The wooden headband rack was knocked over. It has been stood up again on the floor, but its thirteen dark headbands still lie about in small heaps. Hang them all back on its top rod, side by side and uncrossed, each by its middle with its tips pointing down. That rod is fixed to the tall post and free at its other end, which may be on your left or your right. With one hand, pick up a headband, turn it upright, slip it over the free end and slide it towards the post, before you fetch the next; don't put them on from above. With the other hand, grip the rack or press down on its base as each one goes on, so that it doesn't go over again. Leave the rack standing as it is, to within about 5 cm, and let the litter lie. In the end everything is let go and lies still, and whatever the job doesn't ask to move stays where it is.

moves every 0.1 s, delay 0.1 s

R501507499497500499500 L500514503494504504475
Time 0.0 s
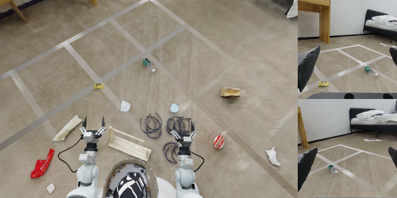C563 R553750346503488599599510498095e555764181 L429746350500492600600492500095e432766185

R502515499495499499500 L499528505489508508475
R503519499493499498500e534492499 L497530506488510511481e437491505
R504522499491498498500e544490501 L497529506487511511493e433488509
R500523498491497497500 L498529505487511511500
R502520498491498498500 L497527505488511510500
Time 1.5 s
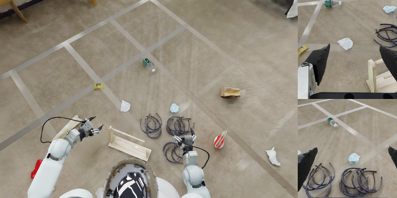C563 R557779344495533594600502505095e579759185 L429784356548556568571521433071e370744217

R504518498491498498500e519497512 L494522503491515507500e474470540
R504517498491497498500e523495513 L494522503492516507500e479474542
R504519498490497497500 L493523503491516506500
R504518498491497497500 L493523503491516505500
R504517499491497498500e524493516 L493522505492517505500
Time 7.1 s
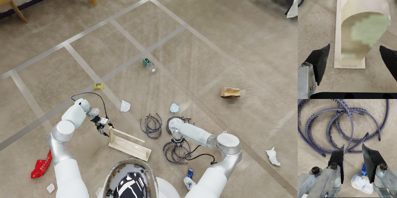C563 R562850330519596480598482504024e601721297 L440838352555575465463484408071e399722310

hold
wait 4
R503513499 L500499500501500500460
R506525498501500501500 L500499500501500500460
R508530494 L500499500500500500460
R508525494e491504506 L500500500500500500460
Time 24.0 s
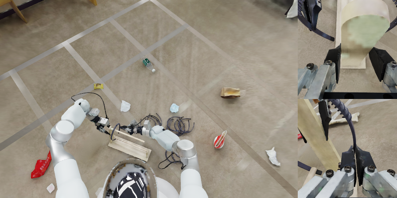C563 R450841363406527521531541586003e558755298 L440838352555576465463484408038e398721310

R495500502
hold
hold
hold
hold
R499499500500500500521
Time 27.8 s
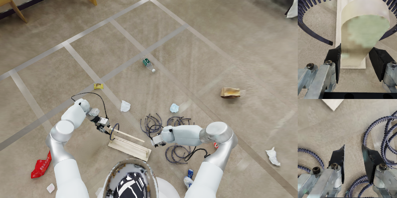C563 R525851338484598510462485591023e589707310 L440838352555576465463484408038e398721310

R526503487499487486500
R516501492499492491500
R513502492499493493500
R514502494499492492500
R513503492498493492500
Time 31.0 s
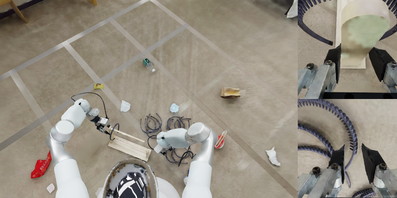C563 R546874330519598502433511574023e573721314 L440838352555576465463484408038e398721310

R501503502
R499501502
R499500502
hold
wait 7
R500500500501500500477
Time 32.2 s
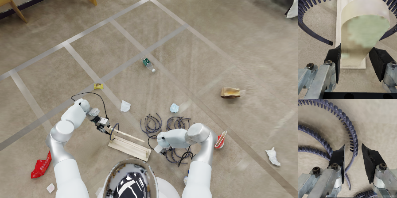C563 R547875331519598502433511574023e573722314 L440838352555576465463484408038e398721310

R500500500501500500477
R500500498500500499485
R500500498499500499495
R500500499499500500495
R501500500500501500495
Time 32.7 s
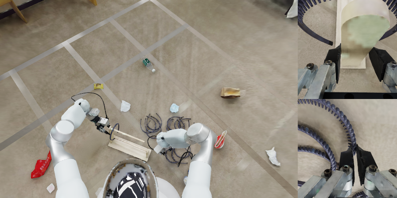C563 R546875331519598503433511574006e573721314 L440838352555576465463484408038e398721310

R502488499
R501475499
R495465499502504507495
R488461499504507515495
R484459498504509518495e555475480
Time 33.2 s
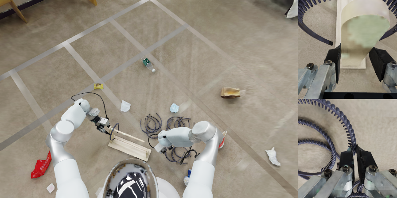C563 R545865332513599506435504576006e579715313 L440838352555576465463484408038e398721310

R477459498504509518495e550481476
R483475497502505511495
R493491496500502503495
R498499497
hold
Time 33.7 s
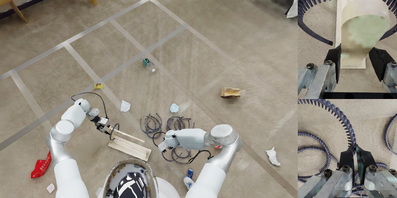C563 R539853332495599511444488582006e595707306 L440838352555576465463484408038e398721310

R499500498
R499500498
R499500498
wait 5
R496488502501504507495
R493476504503508514495
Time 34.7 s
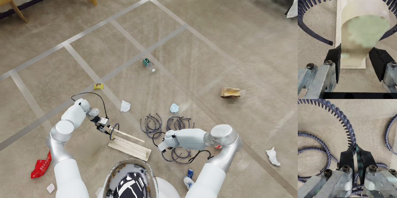C563 R538852332493599511445488583006e597707305 L440838352555576465463484408038e398721310

R493474505503511517495
R489478503502510517495
R487481502502510517495
R487482501501510517495
R488483500500510517495
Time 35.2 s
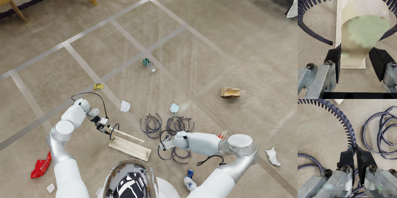C563 R532841334467593519466470589006e611705292 L440838352555576465463484408038e398721310

R488482502500509517495
R490482501499509518495e519508473
R491482501499509518495e517509474
R493483502498509517495
R493484503498508517495
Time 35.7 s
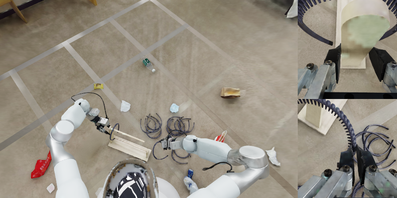C563 R525831334443578525492464593006e620708280 L440838352555576465463484408038e398721310

R494484504498508518495
R496485502497507517495
R497486502497506517495
R497486503497506518495
R499489503496506517495
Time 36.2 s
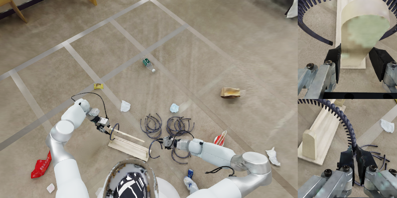C563 R519822334423556530514470594006e622712274 L440838352555576465463484408038e398721310

R499489503496505517495e500516492
R498490503495504517495e498520493
R498492503495504518495
R498495505496503518495
R498498504496502517495
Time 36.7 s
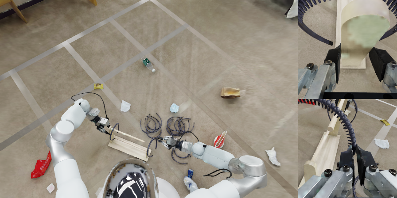C563 R516815335410529533530485594006e621722270 L440838352555576465463484408038e398721310

R497500505497501517495e491557466
R496500508499501518495
R491502512500502514495e477565460
R487505515501503509495e476547478
R486513511501503504495
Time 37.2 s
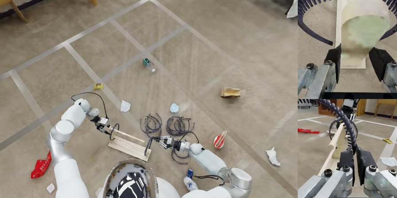C563 R510814336405505531531496595006e613746259 L440838352555576465463484408038e398721310

R487519506
R491525503
R494527503
R492524509504501497496
R488521513508501495496
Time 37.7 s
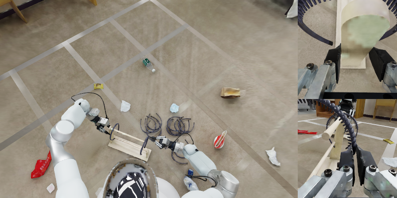C563 R503824339405503532532494595006e602759257 L440838352555576465463484408038e398721310

R480510518512501494496e470525490
R474504519514501493496e476518496
R470498520508502496496
R467496516
R466497513502499500496
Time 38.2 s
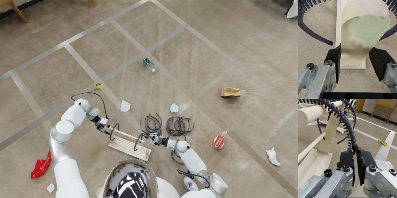C563 R491828347406507534531476592006e589768256 L440838352555576465463484408038e398721310

R466499513e473512507
R467501514e472512506
R468499514
R481501509
R481501510
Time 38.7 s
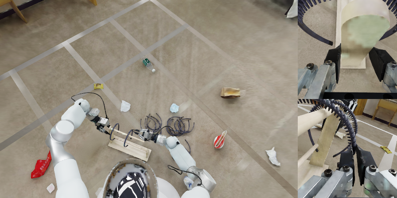C563 R474827353406506533530475592006e577773261 L440838352555576465463484408038e398721310

R474504512
R467500512
R478500508
R486503507
R486505507
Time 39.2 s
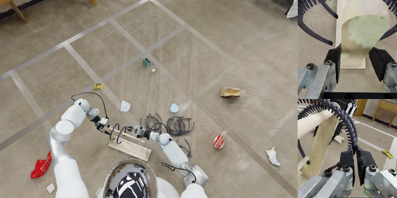C563 R462827358406506533530475592006e568774267 L440838352555576465463484408038e398721310

R484502506
R487502505
R492504505
R493503504
R494502503
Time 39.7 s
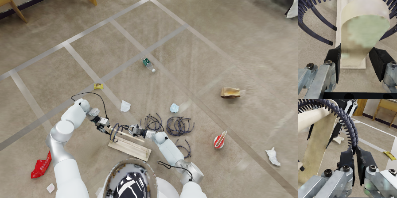C563 R456828361406507533530475592006e563774270 L440838352555576465463484408038e398721310

R494501503
R494502503
R494502503
R496502502
hold
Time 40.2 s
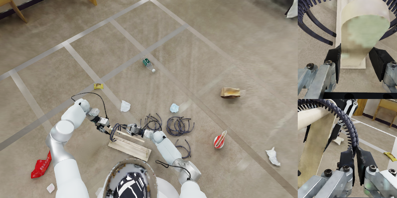C563 R452828362406507533530475592006e560774272 L440838352555576465463484408038e398721310

Re504498503
Re505498503
R502501500
R503501501
R503501501
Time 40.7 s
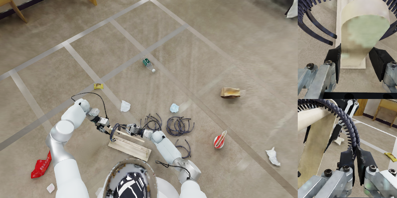C563 R452828362406507533530475592006e560773273 L440838352555576465463484408038e398721310

R502501501
R502501501
R502501501
R502501501
R502501501
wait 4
R500500500500501500519
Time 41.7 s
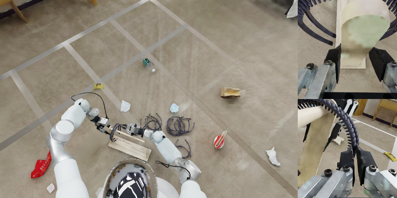C563 R452828362406507533530475592006e560773273 L440838352555576465463484408038e398721310

R500500500500500500519
R499500498500499500515
R499500499500500500506
hold
hold
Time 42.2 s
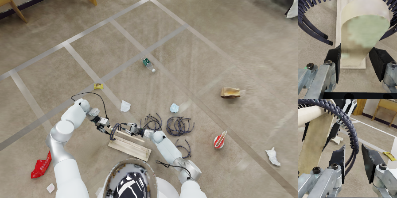C563 R453828363406507533531475592023e560773273 L440838352555576465463484408038e398721310

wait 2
R510500497500500499500
R521499495
R532502496498500493500
R535504497495500489500
R523497498498500492500
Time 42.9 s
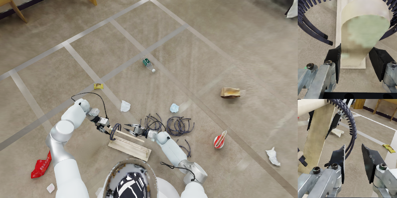C563 R462830361407515534529476592023e569773269 L440838352555576465463484408038e398721310

R521499496498500493500
R527504493496500490500
R534507494495500488500
R532505493496500489500
R531505493496500489500
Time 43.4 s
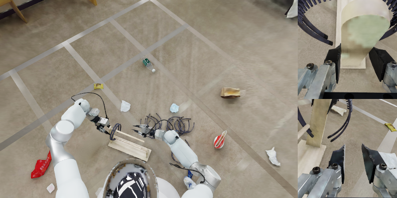C563 R477833359412534533526478594023e585768265 L440838352555576465463484408038e398721310

R532507492496500489500
R532507492496500489500
R532507492496500488500
R532507492496500488500
R532505492496500489500
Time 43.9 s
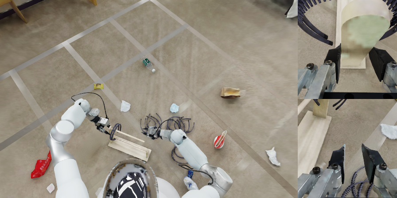C563 R495838355422555530523482595023e596762262 L440838352555576465463484408038e398721310

R532506492496501489500
R533507493496501488500e514491494
R532506492496500488500
R532504492496501489500
R534505492496501489500
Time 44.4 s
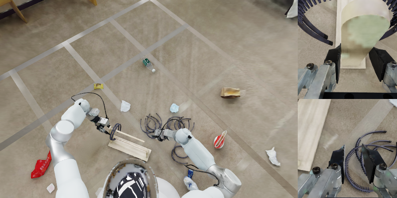C563 R512842350436573525522486597023e604756260 L440838352555576465463484408038e398721310

R533505491496501489500
R533505491496501488500
R533505491496501488500
R533504492496501488500
R534504491496501488500
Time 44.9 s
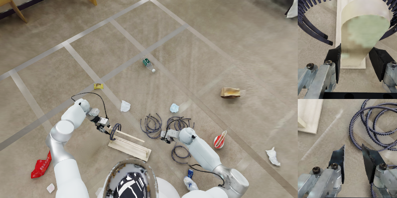C563 R530846345454587520522489597023e610750259 L440838352555576465463484408038e398721310

R534504491496501489500
R520502495498500494500
R521502495498500493500
R529503492497501490500
R535503492496501488500
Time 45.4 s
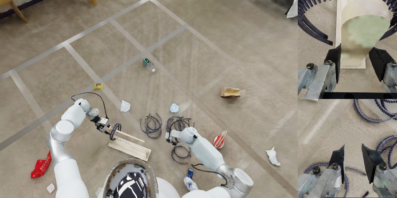C563 R544848340470594515522492597023e613746259 L440838352555576465463484408038e398721310

R521502495497500493500
R520502495498501493500e501499499
R528504492497502490500e501499499
R527503492497501491500
R519502495498500493500
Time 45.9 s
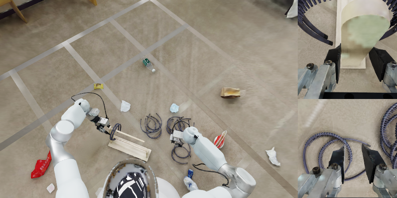C563 R558850336487599509523494597023e615743260 L440838352555576465463484408038e398721310

R516503497498501494500
R513505497498501495500
R513506498498501495500
R509505498498501496500
R507504499
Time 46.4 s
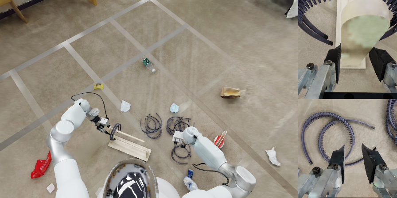C563 R566852334497600506524495597023e615742261 L440838352555576465463484408038e398721310

R506503499499500498500e497505497
R507503498499501497500e497506497
R504504498499501498500
R505504498499500498500
R504503499
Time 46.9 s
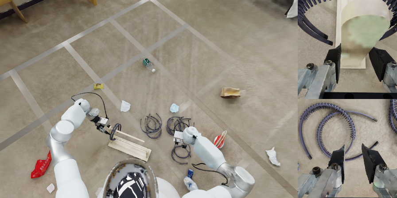C563 R569853333501600504524496597023e614744261 L440838352555576465463484408038e398721310

hold
hold
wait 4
R501513502
R503526505498500500500
R504532502
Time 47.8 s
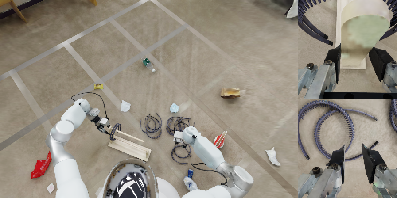C563 R570857334501600504524496597023e613745262 L440838352555576465463484408038e398721310

R505527501
R504522500
R502513499e493510496
R501510499e494510495
R500510499
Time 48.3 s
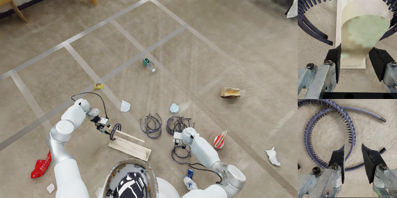C563 R571867335502600502524497597023e607750264 L440838352555576465463484408038e398721310

R501511499
R501510500
R500508500
R500508499
R501508499
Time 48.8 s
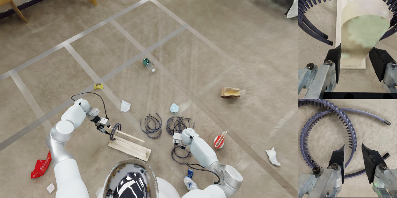C563 R571872335502600502524498597023e605753263 L440838352555576465463484408038e398721310

R501507499
R501504499e496506496
R501502499e497505495
hold
hold
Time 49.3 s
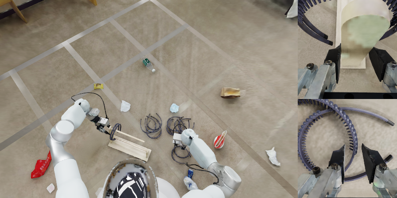C563 R571874335502600502524498597023e604755263 L440838352555576465463484408038e398721310

hold
hold
R500500500500500500477
R500500500500500500477
R499500500500500500485
hold
